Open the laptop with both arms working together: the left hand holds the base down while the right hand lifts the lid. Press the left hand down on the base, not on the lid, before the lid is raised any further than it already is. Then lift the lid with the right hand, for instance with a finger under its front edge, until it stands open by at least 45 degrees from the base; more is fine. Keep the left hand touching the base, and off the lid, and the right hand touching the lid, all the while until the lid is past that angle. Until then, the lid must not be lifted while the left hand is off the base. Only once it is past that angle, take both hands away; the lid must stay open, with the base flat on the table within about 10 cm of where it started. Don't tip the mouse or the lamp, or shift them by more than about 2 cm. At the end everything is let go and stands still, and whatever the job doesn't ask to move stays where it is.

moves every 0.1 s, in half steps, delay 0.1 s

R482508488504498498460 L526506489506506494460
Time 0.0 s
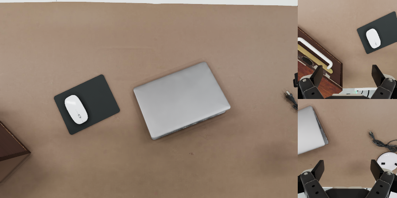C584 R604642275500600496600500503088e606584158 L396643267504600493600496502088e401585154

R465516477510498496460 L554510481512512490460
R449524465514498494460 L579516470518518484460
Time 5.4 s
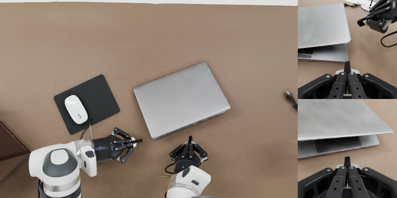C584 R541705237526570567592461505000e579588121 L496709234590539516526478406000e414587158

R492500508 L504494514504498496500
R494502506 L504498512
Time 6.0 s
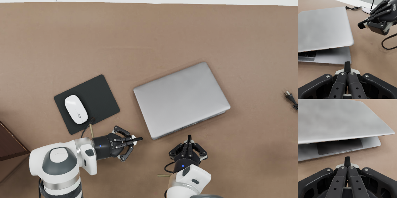C584 R540705238524570568593463505000e579588123 L496708236591537518527479406000e415587159

hold
hold
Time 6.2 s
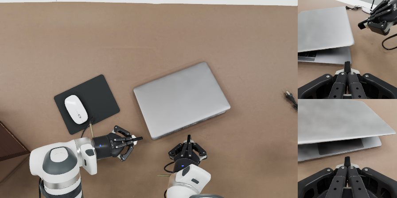C584 R539705238524570567593464505000e579587123 L496708236591537518527479406000e415587159

hold
hold
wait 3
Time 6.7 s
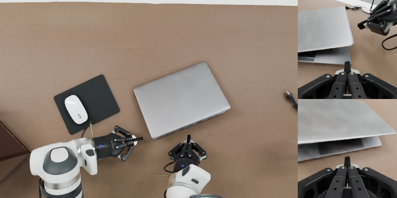C584 R539705238524570567593464505000e579587123 L497708236591537517527479406000e415587159

hold
R500504504 L506504502
R500510508 L514510502
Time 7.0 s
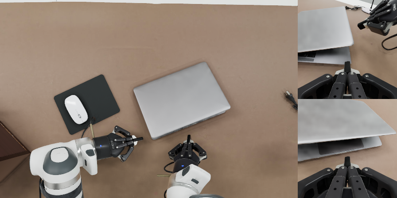C584 R539706238524570567593463505000e579587123 L497708236591537517527479406000e415587159

R498512512 L530516505
R496512514 L544524509
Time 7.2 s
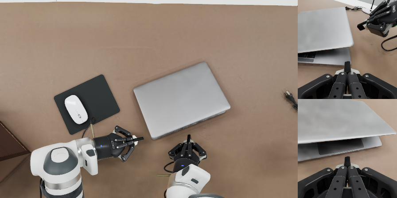C584 R539706238524569568593463505000e578588123 L497708236591537518527479406000e415587160

R492512514 L554530511
R490512514 L558534513
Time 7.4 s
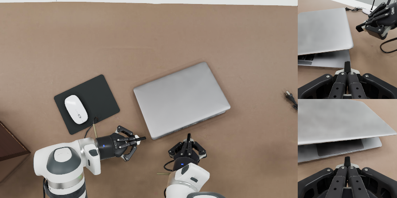C584 R540707239525569568593462504000e577588124 L500709236591536518527479406000e417588161

R490512514 L552534513
R490512514 L544532513
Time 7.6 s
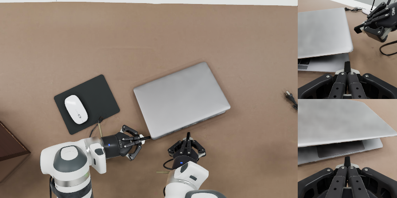C584 R539708240525569568592462504000e576588126 L504710236592536518527479406000e419589163

R490512514 L530534511
R490512512 L522534509
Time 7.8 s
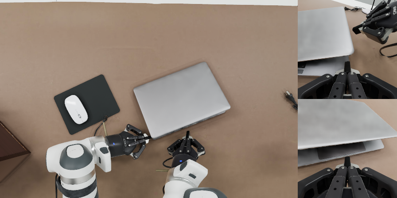C584 R539708241525569568592462504000e575588127 L508712237592536517526478406000e422591165

R488508514 L512534506
R488506514 L508534504
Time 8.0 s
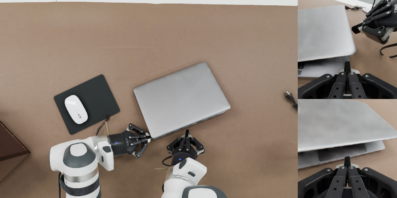C584 R538709243525569568592462504000e574588129 L509714238592536518526479406000e423592166

R488502514 L506532502
R490500514 L504534500
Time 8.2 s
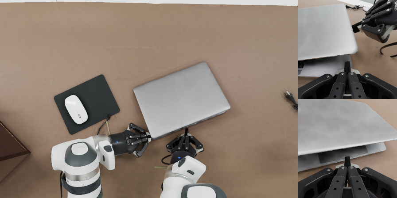C584 R538709244525569568593462504000e574589130 L509715238592536518527479406000e424592167

R492496512 L504538498
R492494512 L504540498
